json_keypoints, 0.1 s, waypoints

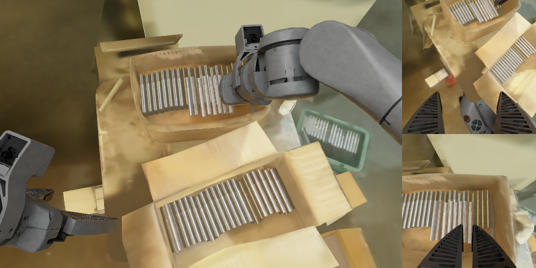R 694 -137 819, 33 7 -94, 3 -100 -6, 19. L 450 160 936, 11 -24 -96, -46 -87 17, 119. Base. Camera 375 -14 1508, 31 -6 -95, -10 -99 3
{"right": {"points": [654.3, -145.4, 931.7, 693.4, -117.9, 820.0, 694.6, -156.4, 817.6]}, "left": {"points": [437.4, 189.2, 1051.6, 418.0, 99.5, 947.6, 482.2, 220.5, 924.2]}, "base": [0.0, 0.0, 0.000]}

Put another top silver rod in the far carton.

{"right": {"points": [627.7, -141.5, 968.4, 663.2, -109.5, 856.7, 665.0, -147.9, 852.9]}, "left": {"points": [438.1, 189.5, 1051.1, 418.4, 99.9, 947.2, 482.6, 220.8, 923.5]}, "base": [-0.3, -0.2, 0.000]}
